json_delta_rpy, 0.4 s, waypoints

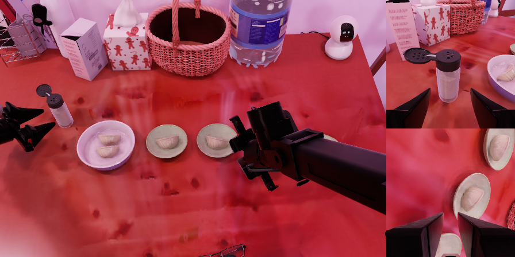R 441 -69 44, 47 36 -81, 64 49 59, 20. L 519 400 56, 68 -65 -35, -69 -73 1, 57. Camera 8 -18 708, 60 6 -79, 6 -100 -3

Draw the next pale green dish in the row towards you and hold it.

{"right": {"position": {"x": 2.9, "y": -1.2, "z": 3.6}, "rotation": {"roll": 1.1, "pitch": -1.2, "yaw": 1.5}, "grip": 0.24}, "left": {"position": {"x": -0.1, "y": -0.1, "z": -0.2}, "grip": 0.67}}
